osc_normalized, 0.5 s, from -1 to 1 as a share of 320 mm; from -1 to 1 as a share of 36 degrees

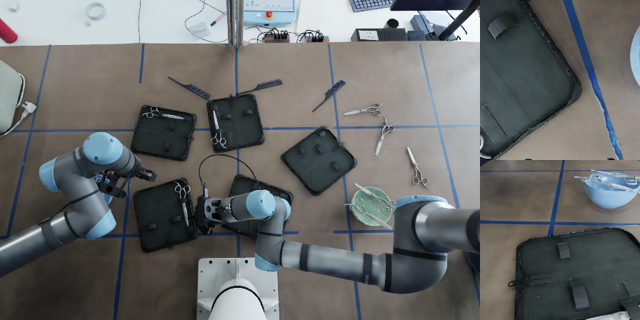R 252 155 46, -5 75 -66, 100 5 -1, 0. L 398 328 85, 3 3 -100, 35 94 4, 72. Camera 149 1 1041, 29 -1 -96, -3 -100 1

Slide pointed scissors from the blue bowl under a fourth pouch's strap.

[0.000, 0.000, 0.000, 0.000, 0.000, 0.000, 1.00, 0.006, 0.273, 0.060, -0.023, 0.039, -0.476, -0.64]
